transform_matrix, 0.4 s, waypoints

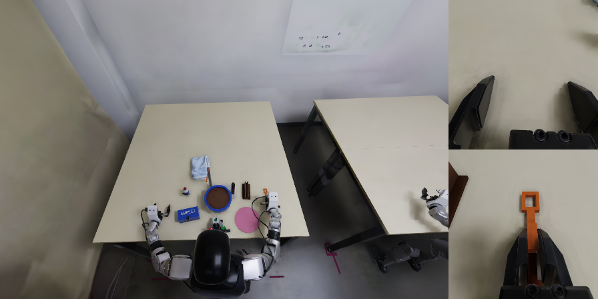R 379 -289 13, 86 3 -50, 3 -100 -2, 10. L 339 352 9, 93 -4 -36, -6 -100 -4, 81. Camera -65 -41 1072, 62 1 -79, 0 -100 -2
right matrix: 0.502 0.027 0.865 0.379 0.000 -1.000 0.032 -0.289 0.865 -0.016 -0.501 0.013; gripper: 0.010
left matrix: 0.358 -0.058 0.932 0.339 -0.054 -0.998 -0.041 0.352 0.932 -0.036 -0.360 0.009; gripper: 0.081

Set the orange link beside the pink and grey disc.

right matrix: 0.494 0.029 0.869 0.381 0.004 -0.999 0.032 -0.290 0.869 -0.013 -0.494 0.013; gripper: 0.000
